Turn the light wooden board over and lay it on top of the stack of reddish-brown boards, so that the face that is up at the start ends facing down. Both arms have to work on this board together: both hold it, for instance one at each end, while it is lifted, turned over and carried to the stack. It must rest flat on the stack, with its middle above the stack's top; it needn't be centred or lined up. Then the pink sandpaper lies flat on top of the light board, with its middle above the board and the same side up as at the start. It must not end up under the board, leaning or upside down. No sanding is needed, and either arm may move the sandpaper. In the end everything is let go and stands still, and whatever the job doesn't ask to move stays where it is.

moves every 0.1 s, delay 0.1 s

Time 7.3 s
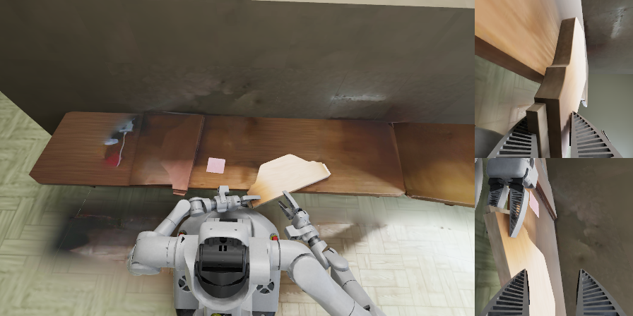C563 R562804354455522587512405530076e601730218 L535835360590535524534407509053e406770284

L497496499498500500490
L497488499497500498490
L498477500495500495490
L500471500494500493460
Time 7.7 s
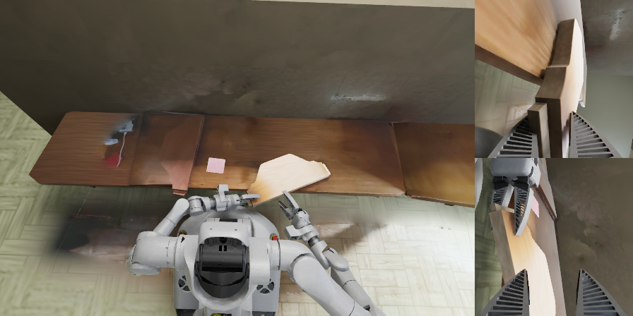C563 R562804354455522587512405530076e601730218 L534831361591534524532406512050e405770284

L500468503494500493460
L500467504494501493460
L501467507494501493460
L501467509494500493460e504502503
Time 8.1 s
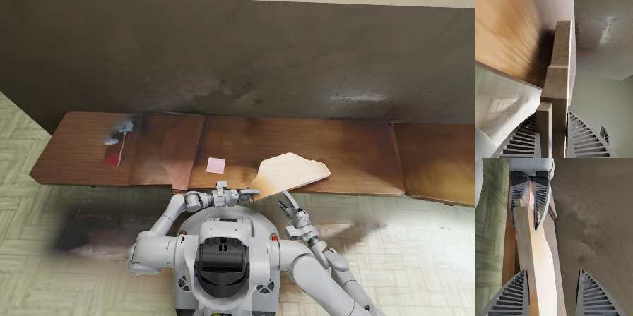C563 R562804354455522587512405530076e601730218 L534819362594527521522405522041e404769284

L501463512494499492460e505502504
L503460513494499491460
L503473508497500494490
L502486504500500497490
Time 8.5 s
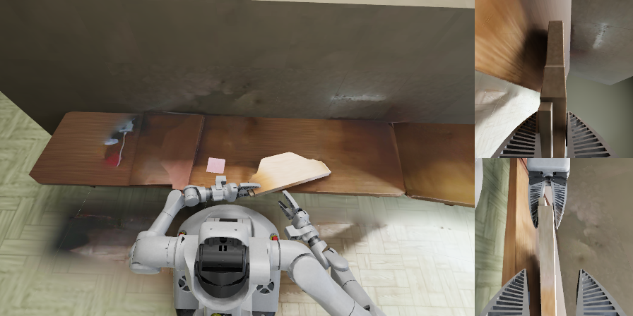C563 R562804354455522587512405530076e601730218 L534808367596521520515406531040e405770286

L501492501
L501492500
L501492500
L501492500
L501492500
L501492500
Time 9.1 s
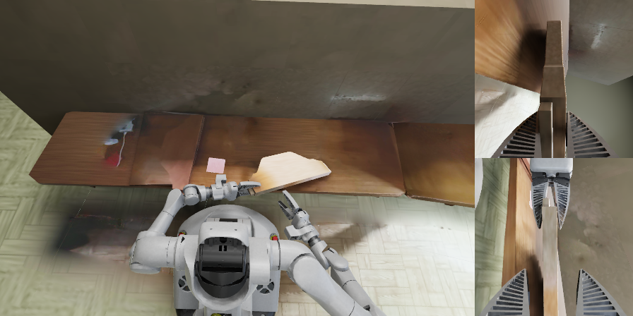C563 R562804354455522587512405530076e601730218 L535807367596521520514406531040e405770287

L501494500
L501496500
L500498499
L500498499
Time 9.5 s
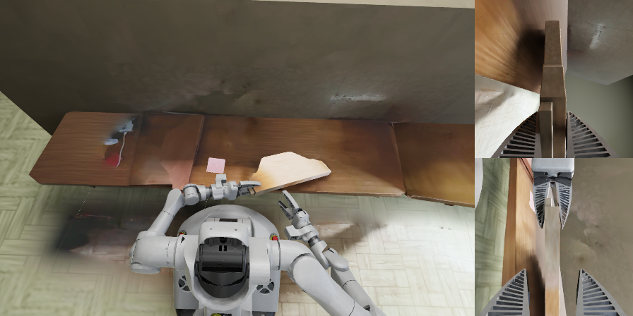C563 R562804354455522587512405530076e601730219 L535806367596520520513406531040e405770287

R497502509 L500498499
R493505519 L501498499
R489507529500499500500 L501498500
R487506535 L500498500
R490503530 L500498499
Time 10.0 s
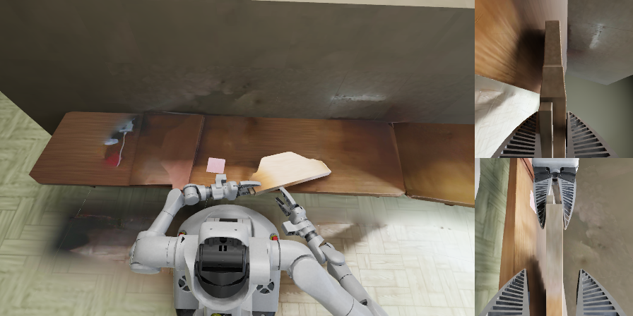C563 R558807361454522586511405531076e602735223 L535806367596520520513406531040e405770287

R490503530
R486506532
R490503527
R494500522
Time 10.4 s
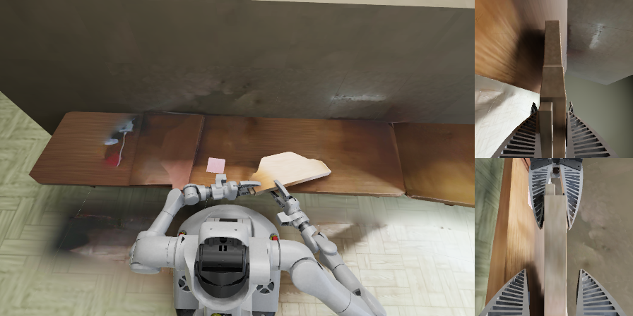C563 R553809372453522586511405530076e602743229 L535806367596520520513406531040e405770287

R493503519
R496502514501501500460
R500500507501501500460
R501500502500501500460
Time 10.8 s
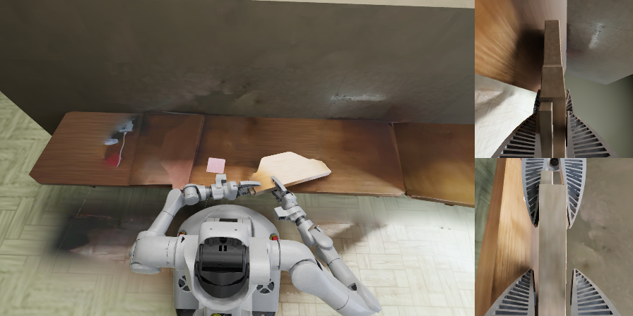C563 R551810377454521586511405530051e602747233 L535805367596519520513406530040e405770287

R500500501500501500460
R501500502500501500460
R501500502500500500460
R501491508500503504490 L500491509501501504490
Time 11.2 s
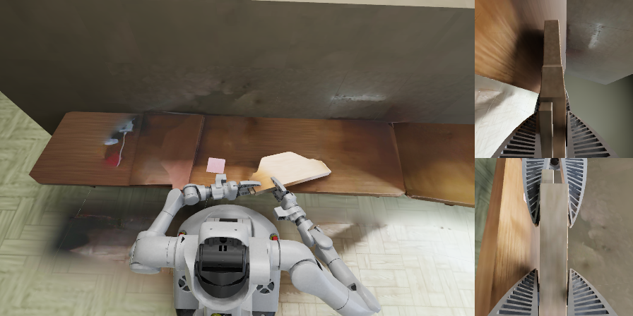C563 R551810378454521586511405529045e601747233 L535805367596519520512406530040e405769287

R500482515501506507490 L500480518502502508490
R500472524502509511490 L499468530504503512490
R501465530503510513490 L500460538506503515490
R501461532504511514490 L500456541507502516490
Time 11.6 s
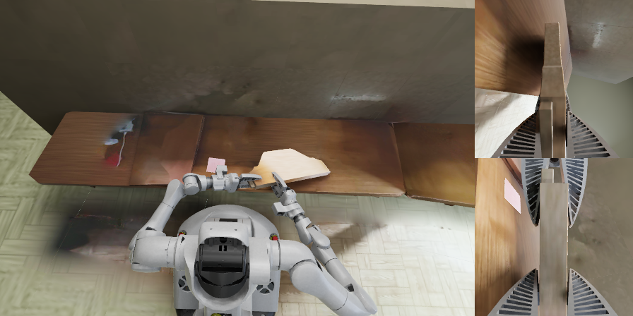C563 R551803384459515590523406526045e598750233 L535796375594530517525407527040e405766295

R500459532504511514490 L500454542508502516490
R499458532505510514490 L501454543509502515490e497464559
R499457532506509514490 L501453544510501515490e497456561
R497455531507508514490 L498451544511501516490
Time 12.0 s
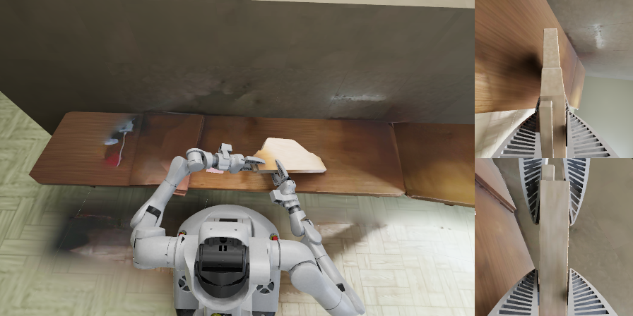C563 R552789395472504596544412517045e591757234 L536779388586547517545412517040e405756316

R497454531507508514490 L498450544512501516490
R497453531507508514490 L499449545513500515490
R495451531508508514490 L497447546514499515490
R494449531509508515490 L496445546515499515490e503412538
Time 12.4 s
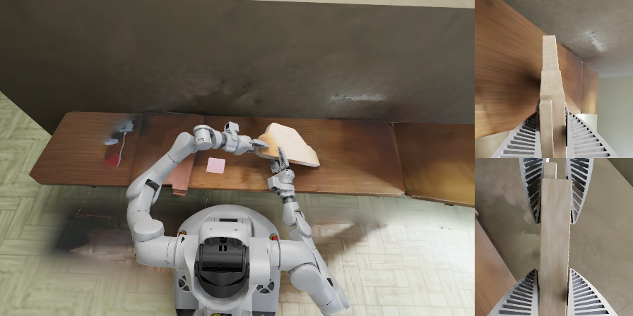C563 R553775407484493598561421504045e582766240 L538762402576561522562422503040e406732337

R493448531509507515490 L495443546515500514490
R491446532509507515490 L494441546516500513490
R490447532509507515490 L494442544516499514490e518420513
R486449531508507516490 L491442544516499514490e521421506
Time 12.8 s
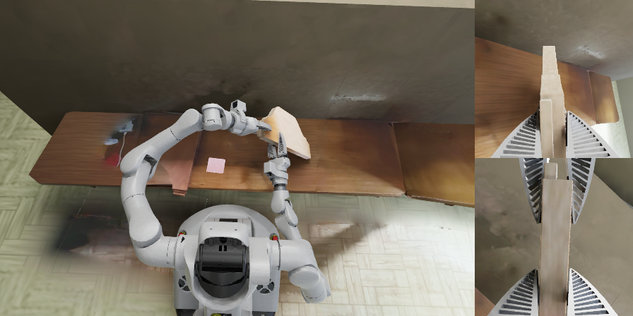C563 R551760419498482598575434490045e569774251 L538744416564570532575435489040e410701348

R484447531508507517490 L489440544517499514490
R478450530507507517490 L485443543516499514490
R473454530505507518490 L481447542515500515490e528440492
R469464523502506516490 L476458536511500514490
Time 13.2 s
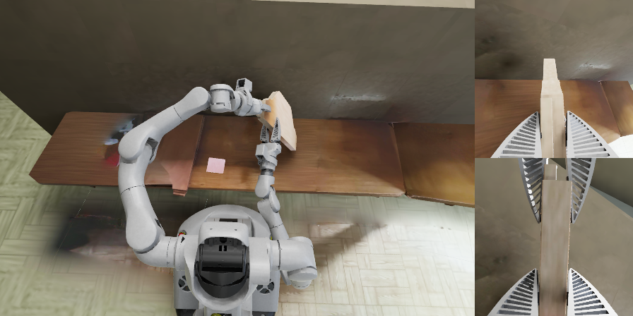C563 R544745431512477596586454478045e551778265 L534726430551573545586455476039e419676349

R468470517501505514490 L475466529508500512490
R471479514499503512490 L477476525506499510490
R469485512498503512490 L475483523504499511490e524469489
R466489510497504513490 L472486522503500511490e530468487
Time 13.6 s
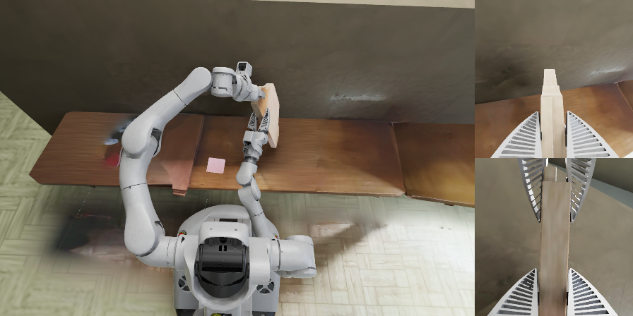C563 R532738438523482596591470473045e533776276 L526716439540577550591471471039e429662346

R467487508497503512490 L473484520503500510490
R469489508498504512490e472484522 L475487519504501510490
R470495508497504511490e479485522 L476495519504501510490
R471497508497503510490 L477498517503500509490e530488491
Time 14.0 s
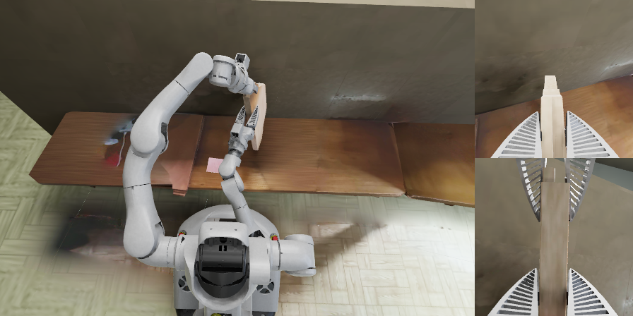C563 R520737442531491595593484468045e519770283 L518714445531580551593485467039e440654343

R479496506499502507490 L483497514502500506490e527489491
R486498503501501505490e501498511 L489498509503500504490
R492503501e510505509 L493505507502499502490
R494505502 L493508507e495499500
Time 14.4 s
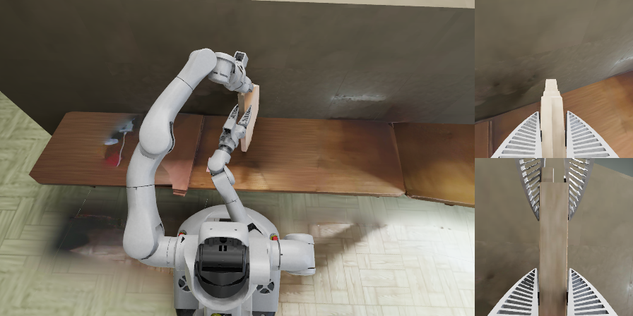C563 R514739444535497594593492465044e515766288 L513716448526582551593492464039e446652341

R495505501 L494507507
R495501501 L495501506
R496500500 L495502505502499501490
R496501500500499501490e506503504 L495503505
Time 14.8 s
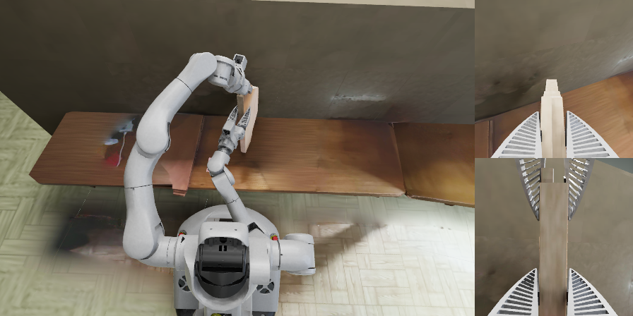C563 R513742444535496594593491465044e517767289 L513719448526582552593493465039e445652341

R495502500e506503504 L494504506e501499499
R495501501 L494503507e503498499
R496498501 L496499505
R496496501 L496498505
